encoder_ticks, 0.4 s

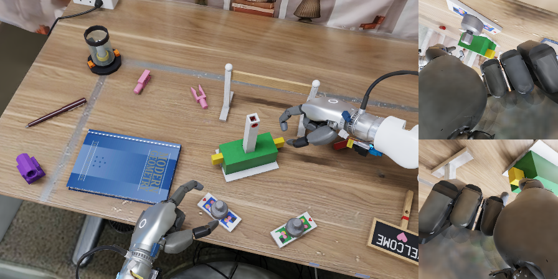R joints -23 -36 -45 -71 -25 30 22, 567 -19 76, -16 48 -86, -92 -39 -4, 26, tips -43 -147 234, -40 -179 233, -11 -138 135, 9 -142 131, 21 -151 119. L joints 98 44 22 -117 19 -1 43, 347 135 71, 49 -71 -50, 83 56 1, 73, tips -65 131 231, -64 216 230, -18 148 133, 0 151 127, 13 162 117. Camera 28 57 903, 51 11 -86, 20 -98 0
1782,1640,1533,1246,1767,2384,2303,26,-43,-147,234,-40,-179,233,-11,-138,135,9,-142,131,21,-151,119,3158,2548,2302,720,2270,2041,2541,73,-65,131,231,-64,216,230,-18,148,133,0,151,127,13,162,117

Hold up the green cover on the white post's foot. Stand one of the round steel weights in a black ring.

1782,1640,1533,1246,1767,2384,2303,28,-42,-147,234,-40,-178,233,-11,-138,135,9,-142,131,21,-151,119,3137,2531,2315,744,2277,2036,2540,75,-65,131,231,-64,215,230,-18,148,133,0,151,127,13,162,117
